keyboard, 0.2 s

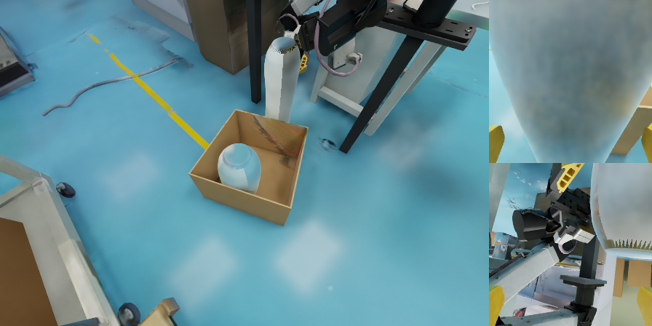R 190 313 585, -19 59 79, -93 16 -34, 94. L 124 502 699, -29 26 -92, -95 -3 30, 94. Camera 870, -6 87 50, 100 7 0

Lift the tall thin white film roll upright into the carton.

R> a12 f10 s8 j2
